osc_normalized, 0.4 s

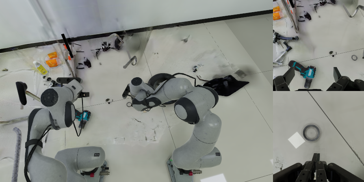R 449 7 46, 3 -1 -100, 91 -42 3, 3. L 353 356 392, 50 -1 -87, 0 -100 1, 87. Camera -99 34 1256, 48 -3 -88, -1 -100 2

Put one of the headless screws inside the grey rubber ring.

[0.066, 0.188, -0.025, 0.001, -0.003, -0.070, 0.99, 0.000, 0.000, 0.000, 0.000, 0.000, 0.000, -0.99]
